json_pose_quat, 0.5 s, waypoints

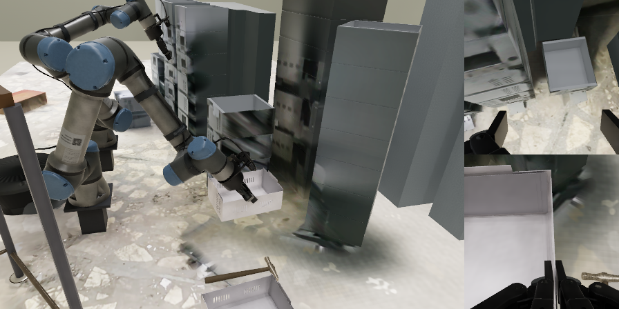R 580 -509 234, 64 11 -76, 12 -99 -4, 5. L 374 307 565, 49 1 -87, -2 -100 -2, 88. Camera 244 -1444 910, 23 86 -45, 97 -24 3
{"right": {"position": [0.580, -0.509, 0.234], "rotation": [0.041, -0.938, -0.051, -0.341], "gripper": 0.005}, "left": {"position": [0.374, 0.307, 0.565], "rotation": [0.006, -0.968, 0.010, -0.251], "gripper": 0.088}}

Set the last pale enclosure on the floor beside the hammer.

{"right": {"position": [0.577, -0.511, 0.102], "rotation": [0.042, -0.939, -0.051, -0.338], "gripper": 0.000}}
